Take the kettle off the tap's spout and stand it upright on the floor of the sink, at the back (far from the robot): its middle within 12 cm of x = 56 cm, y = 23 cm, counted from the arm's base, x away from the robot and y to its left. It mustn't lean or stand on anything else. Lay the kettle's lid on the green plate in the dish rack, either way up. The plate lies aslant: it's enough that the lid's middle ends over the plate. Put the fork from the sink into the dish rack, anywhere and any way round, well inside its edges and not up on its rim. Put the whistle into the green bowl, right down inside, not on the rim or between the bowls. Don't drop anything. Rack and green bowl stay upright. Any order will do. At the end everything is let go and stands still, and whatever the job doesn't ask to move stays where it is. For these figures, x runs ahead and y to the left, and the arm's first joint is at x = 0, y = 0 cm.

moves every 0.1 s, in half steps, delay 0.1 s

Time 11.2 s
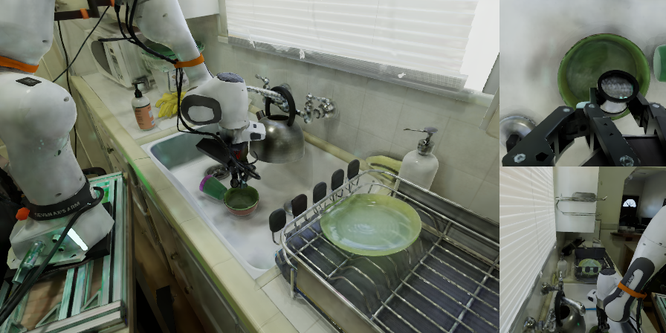C535 R482642428500600500428500569035e421483414

R504504501
R504504501
R504522501
R506542502
R506566502
R509584501
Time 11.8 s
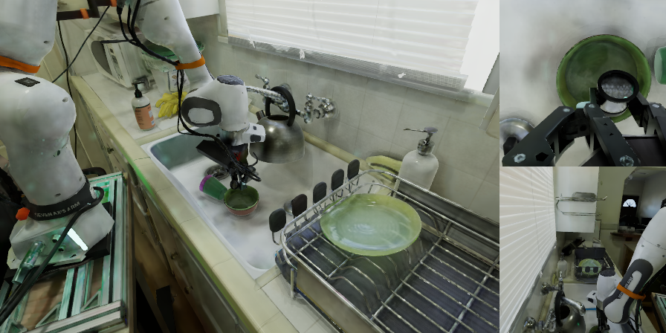C535 R481645428500600500427499569035e422485415

R510586500
R512582501
R513560502
R514540505e530536509
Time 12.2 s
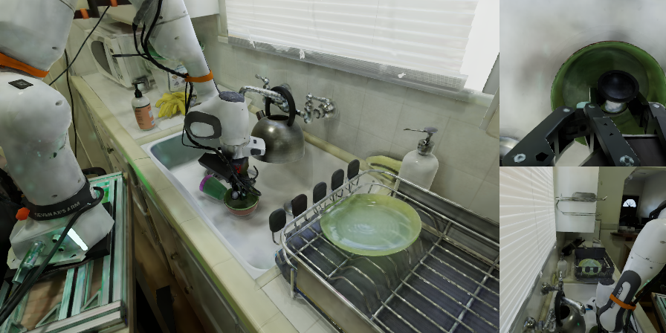C535 R481656427499600500427499569035e428493419

R514522505e520520502
R511512505
R509506504
R508504503
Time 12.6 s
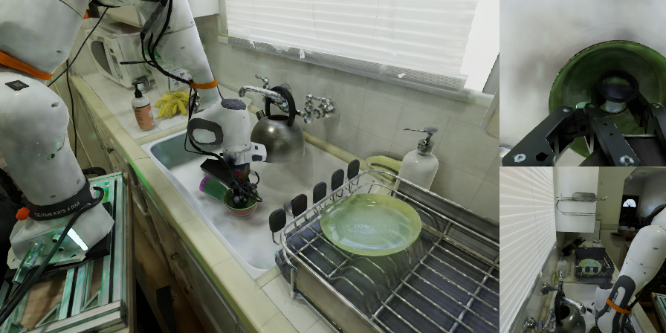C535 R482660427499600500427500569035e432497420

R506502502500502497514
R504502501500502497512
R504502501500502497512
R504502501500502497506
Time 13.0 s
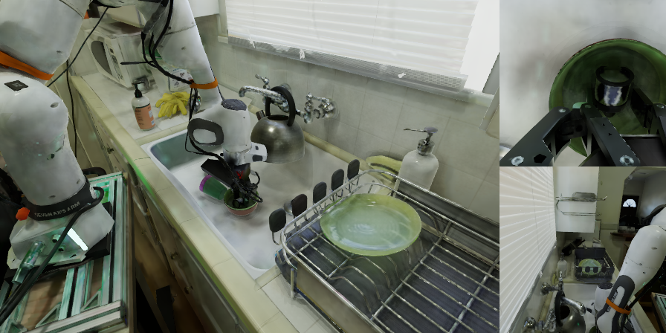C535 R482661428499600500427500569044e432497420

R503502502
hold
hold
hold
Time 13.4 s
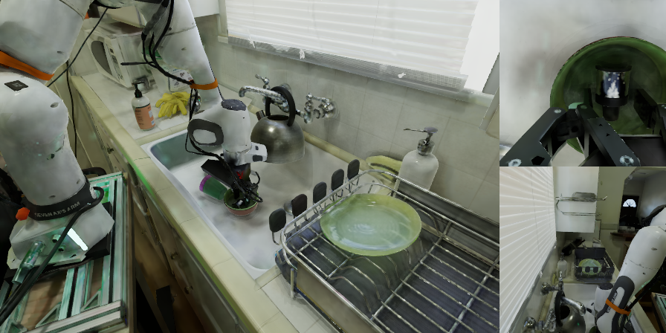C535 R483661428500600500428500569047e432497420

hold
hold
R497484500
R496470502500502500500
R488436516502518501500
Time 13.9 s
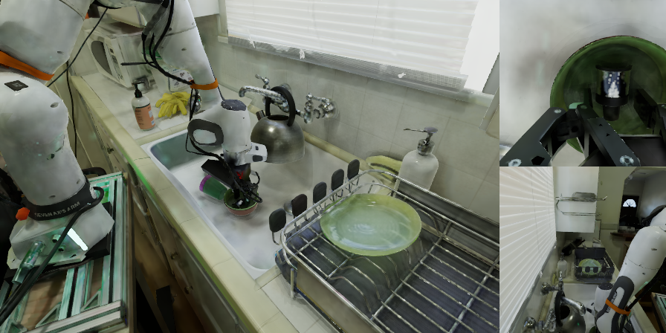C535 R483661428501600500428500569047e431497420

R478406531505536504500
R451394561508556506500
R427394583511570508500
R410416598511582508500
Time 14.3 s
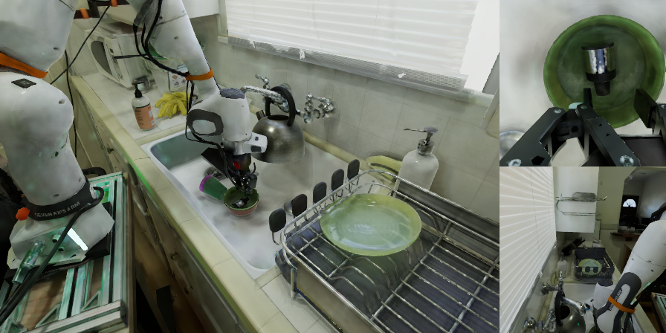C535 R484652434503600502442500581047e424493421

R406440600511590508500
R417462601513594507500
R433478600511596505500
R464488605510596503505
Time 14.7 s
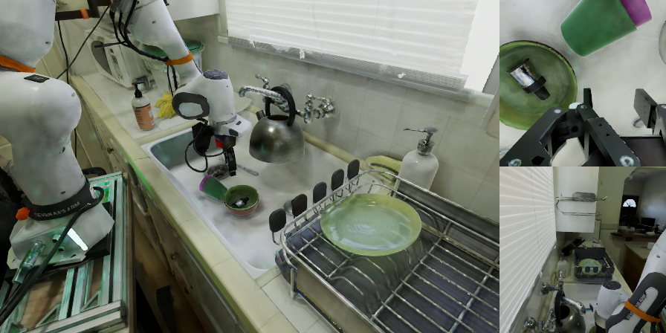C535 R472644452504600507482493598047e412487423

R491496615511596498505e446532540
R520512623510594497500e452558556
R540528625506592495500
R551540611502576494500
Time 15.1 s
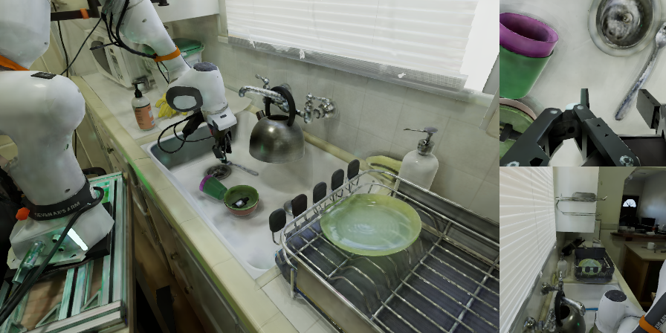C535 R469642470509599512528486595052e403491428

R551548596500560497500
R541548566497538498500
R534544542496524499500
R523530519496512502500
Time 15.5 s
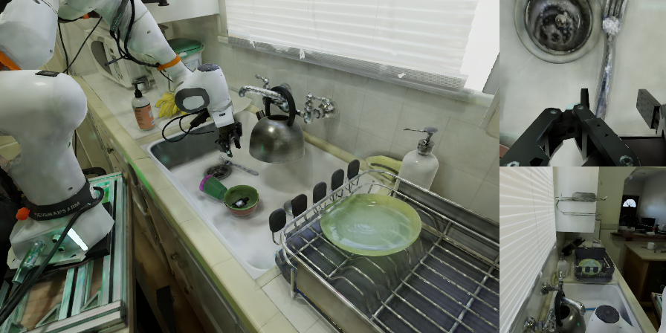C535 R474648484516598511554482582052e398502436

R514516505495506504500
R506504499495504506500
R502498497495504506500
R500496497495502506500
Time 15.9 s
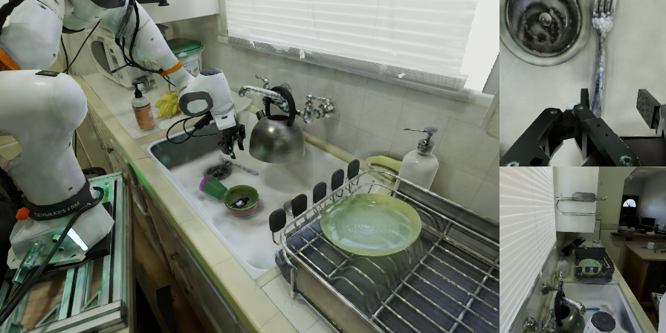C535 R477651486517598510556482581052e398507439

R499498494495502506500
R496498495
R496500495
R497500498
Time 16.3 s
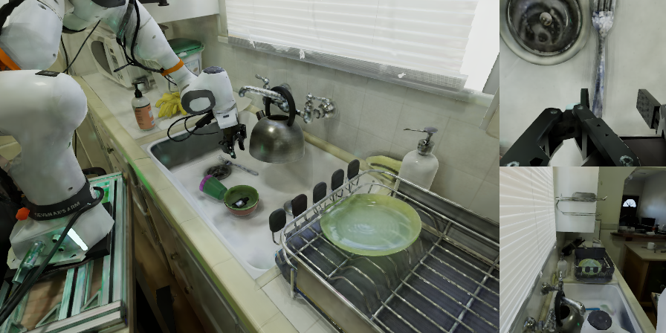C535 R477651486515598509558484580052e398507439

hold
hold
hold
hold
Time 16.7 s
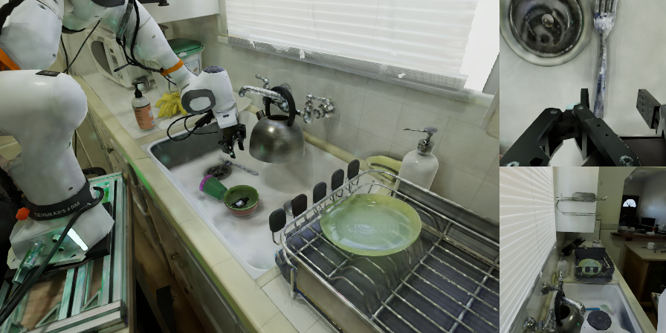C535 R476651486515599508558485580052e398507439

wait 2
R503520500
R504540501
R509566504498500503494
R513588509498500503494
R517592515499500504500
R518588516501502506500
